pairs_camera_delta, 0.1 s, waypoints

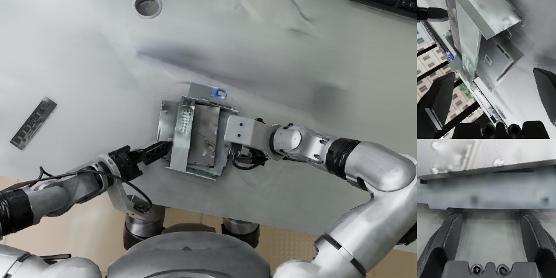R 60 5 717, -61 -1 79, 21 -97 14, 59. L -107 20 667, 65 -36 67, -65 19 73, 83. Camera 718, 7 -12 -99

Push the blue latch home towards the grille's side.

R: position x=+1 y=-1 z=-1 rotation rx=-0.2 ry=+0.5 rz=+0.3 grip=+1 | L: position x=-4 y=-1 z=+0 rotation rx=-0.8 ry=+0.1 rz=+0.5 grip=+1
